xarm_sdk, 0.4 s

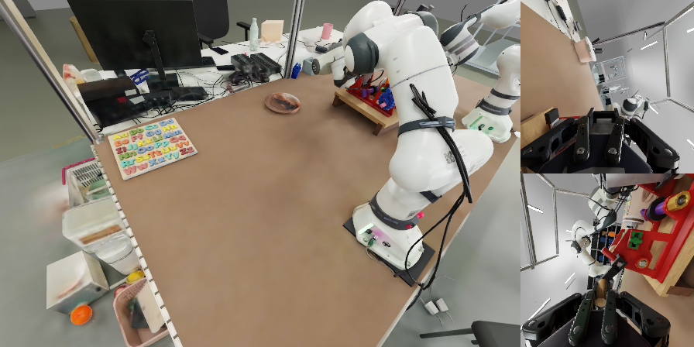R 264 -187 237, -14 99 -3, 18 -1 -98, 20. L 562 -110 249, -14 -99 -1, -25 3 97, 45. Camera 4 1086 669, 47 -45 -76, -62 -78 7
right.set_servo_cartesian([264.2, -186.8, 237.1, -91.9, -10.3, 8.2])
right.set_gripper_position(195)
left.set_servo_cartesian([562.0, -110.4, 249.4, 90.5, -14.5, -8.2])
left.set_gripper_position(435)

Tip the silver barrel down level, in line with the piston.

right.set_gripper_position(2)
left.set_servo_cartesian([530.1, -107.3, 255.3, 90.2, -38.3, -6.1])
left.set_gripper_position(50)
